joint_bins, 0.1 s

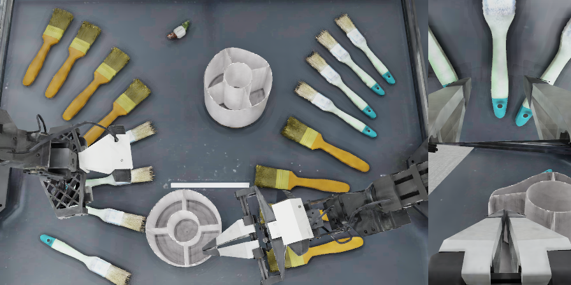R joints 13 23 47 0 -64 -1, -119 1 112, -25 96 -13, 97 26 0, 0. L joints 2 -6 54 3 41 -10, 10 239 40, 1 -2 -100, -99 -17 -1, 46. Camera -148 -4 822, 28 0 -96, -1 -100 0

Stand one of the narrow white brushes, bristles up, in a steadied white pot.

128 128 128 128 128 128 0 128 132 122 128 133 128 198
